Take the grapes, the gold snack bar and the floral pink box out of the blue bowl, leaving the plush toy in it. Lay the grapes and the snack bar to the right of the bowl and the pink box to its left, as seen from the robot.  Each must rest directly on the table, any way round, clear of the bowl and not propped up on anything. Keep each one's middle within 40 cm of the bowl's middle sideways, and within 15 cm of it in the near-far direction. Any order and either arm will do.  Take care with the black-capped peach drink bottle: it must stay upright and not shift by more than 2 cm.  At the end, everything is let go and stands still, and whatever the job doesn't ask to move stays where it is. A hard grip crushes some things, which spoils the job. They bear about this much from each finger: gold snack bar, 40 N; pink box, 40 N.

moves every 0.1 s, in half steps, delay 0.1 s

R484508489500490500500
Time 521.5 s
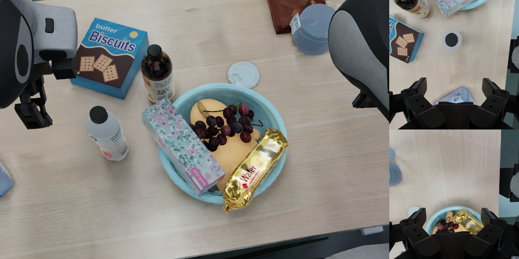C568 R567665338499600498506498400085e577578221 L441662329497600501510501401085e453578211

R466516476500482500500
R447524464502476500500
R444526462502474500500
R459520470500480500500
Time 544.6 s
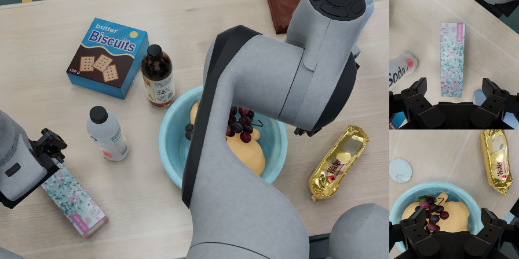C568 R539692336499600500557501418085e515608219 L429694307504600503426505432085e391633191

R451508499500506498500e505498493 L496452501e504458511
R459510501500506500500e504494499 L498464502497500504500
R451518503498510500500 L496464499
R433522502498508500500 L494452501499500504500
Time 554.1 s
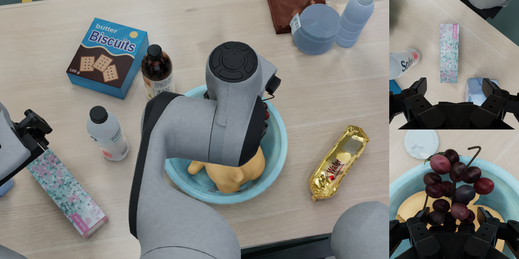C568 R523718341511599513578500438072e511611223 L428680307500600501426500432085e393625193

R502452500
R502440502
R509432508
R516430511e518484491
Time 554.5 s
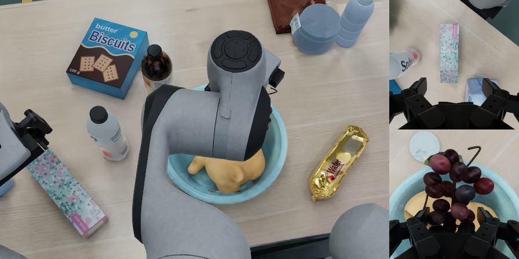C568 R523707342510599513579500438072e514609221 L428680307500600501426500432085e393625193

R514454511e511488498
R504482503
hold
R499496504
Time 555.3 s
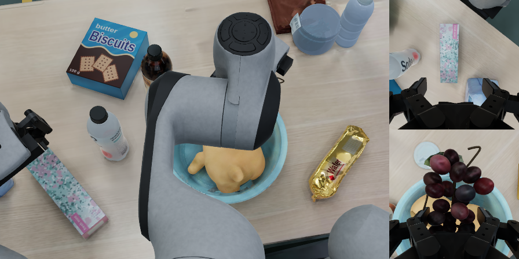C568 R525702343511599513578500438072e516607220 L428680307500600501426500432085e393625193

hold
hold
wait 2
R528500513498500502490
R554500526495500503490
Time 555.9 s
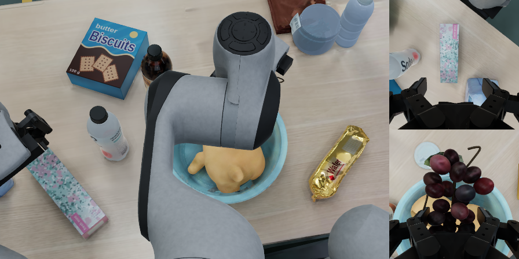C568 R526702343511599513579500438072e515607222 L428680307500600501426500432085e393625193

R556500528
R548500529497500504490
R546498525498498502490
R564500528495500503490
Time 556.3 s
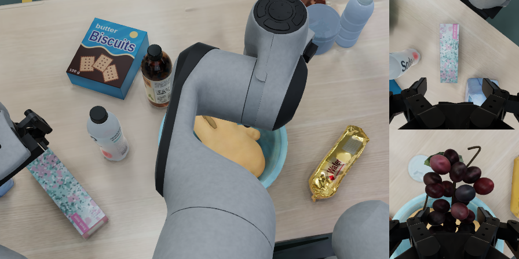C568 R538702349509599511579500438072e513603231 L428680307500600501426500432085e393625193

R552500526
R546502527495500503490
R546504525
R564506530496500501490e518464572
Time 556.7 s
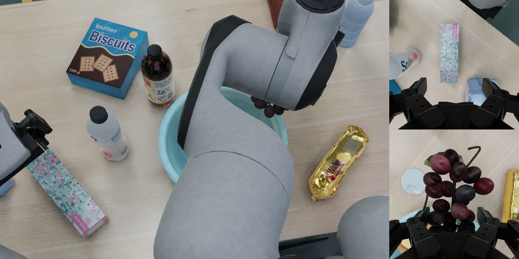C568 R549702354506600508578500438072e514598242 L428680307500600501426500432085e393625193

R550504527e519464562
R536520525495498505490
R537538521495498503490
R551552523493500503490
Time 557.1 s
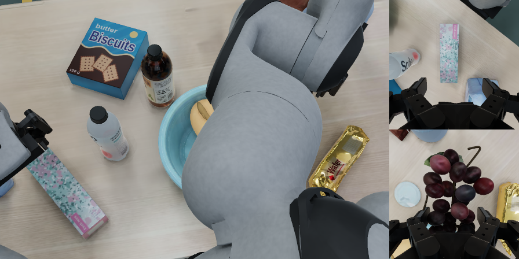C568 R559706358504600504579499438072e516593255 L428680307500600501426500432085e393625193

R537532523
R511540516497500504490
R497560504498498502490
R506576503496500501490
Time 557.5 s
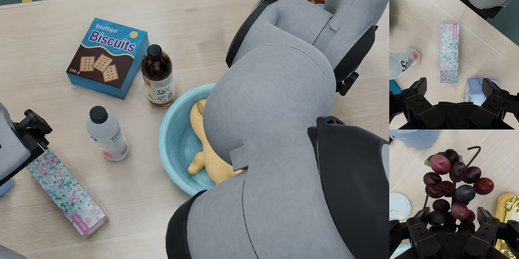C568 R563715361502600501579499438072e518592268 L428680307500600501426500432085e393625193

R512550510
R502538511
R493538503e505504527
R494542497e503508527
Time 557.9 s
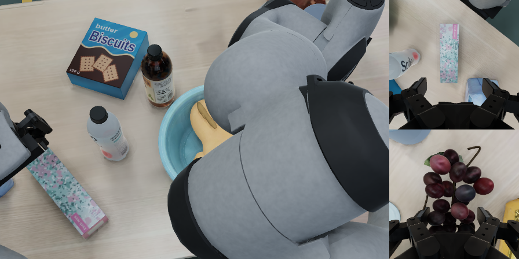C568 R565725361501600499578499438072e519595277 L428680307500600501426500432085e393625193

R500530502
R499522506
R497518504
R498518502
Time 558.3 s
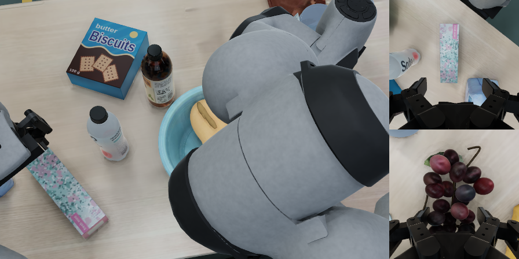C568 R565730361500600500578499438072e518596281 L428680307500600501426500432085e393625193

R499516504
R499516504
R501514504
R498510502502498500514
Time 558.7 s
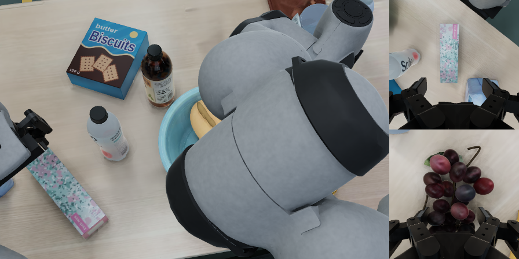C568 R565733361501600500578499438072e518598283 L428680307500600501426500432085e393625193

R498506502502500500513
R500502502500500500513
R500502502500500500506
hold
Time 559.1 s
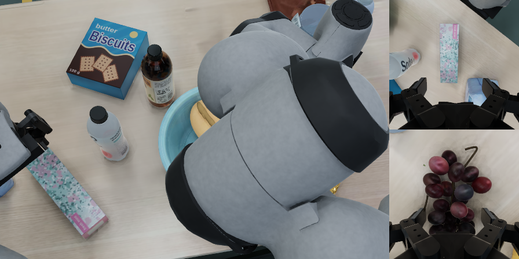C568 R565733362500600500578500438085e518598284 L428680307500600501426500432085e393625193

hold
hold
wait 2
R500470500
R500442500
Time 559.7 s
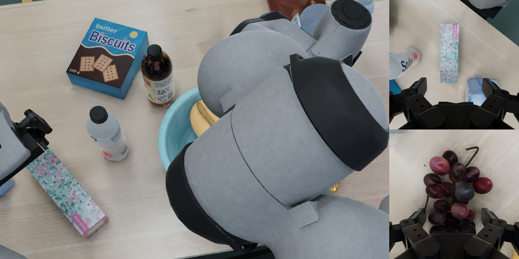C568 R565733362501600500578500438085e519596281 L428680307500600501426500432085e393625193

R498406489
R498394477
R499388471
R497388471
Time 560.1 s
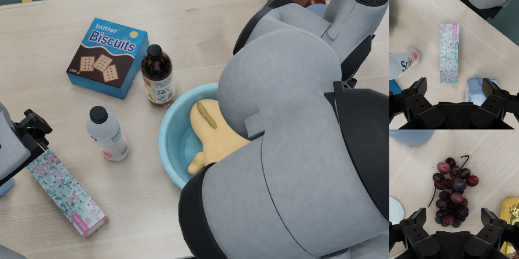C568 R565712360500600501579501438085e521590268 L428680307500600501426500432085e393625193

R499390471
R501390472
R499404473
R500416478e502504445
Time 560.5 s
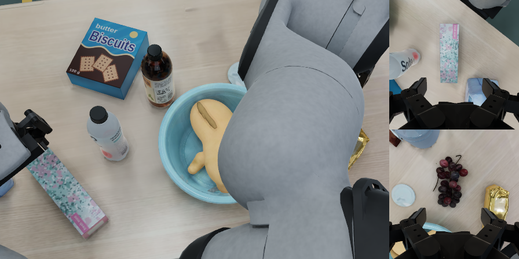C568 R565690356500600501579500438085e521589252 L428680307500600501426500432085e393625193

R500456486e509496473
R501486494
R501506496
hold
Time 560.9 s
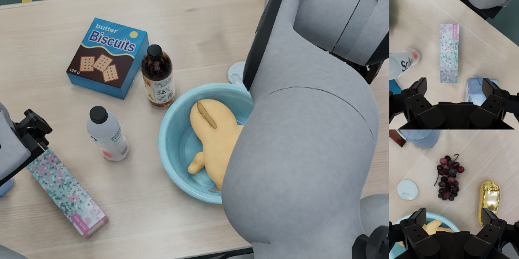C568 R565685354500600500578500438085e521590247 L428680307500600501426500432085e393625193

hold
hold
hold
hold
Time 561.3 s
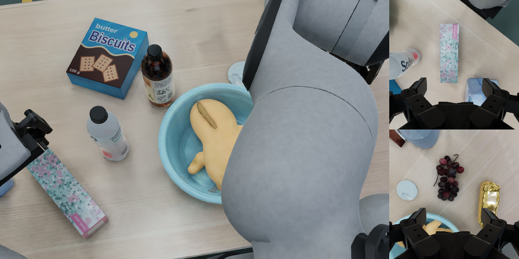C568 R565685354500600500578500438085e521590247 L428680307500600501426500432085e393625193

hold
hold
hold
hold
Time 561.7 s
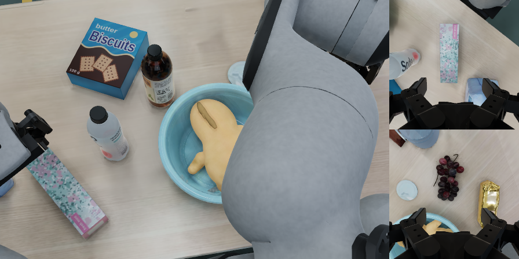C568 R565685354500600500578500438085e521590247 L428680307500600501426500432085e393625193

hold
hold
hold
hold
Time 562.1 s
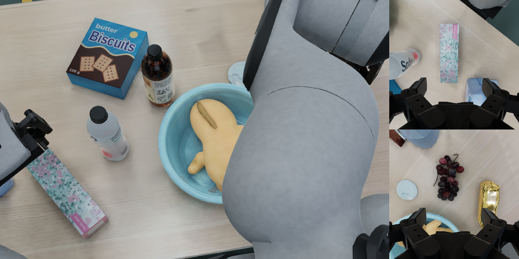C568 R565685354500600500578500438085e521590247 L428680307500600501426500432085e393625193

done
